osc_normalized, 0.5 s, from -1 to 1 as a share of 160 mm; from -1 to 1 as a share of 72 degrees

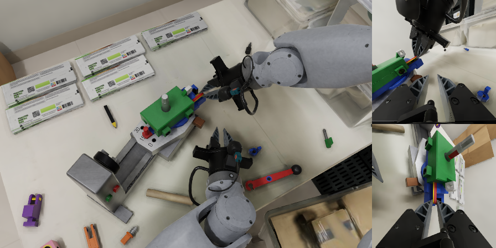R 490 -226 115, 45 54 -71, 76 19 62, 7. L 385 -215 85, 83 -44 -33, -53 -80 -28, 18. Camera 117 23 809, 41 -21 -89, -47 -89 0

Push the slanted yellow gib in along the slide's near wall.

[0.012, -0.041, -0.001, 0.000, 0.000, 0.000, 1.00, 0.000, 0.000, 0.000, 0.000, 0.000, 0.000, 0.55]
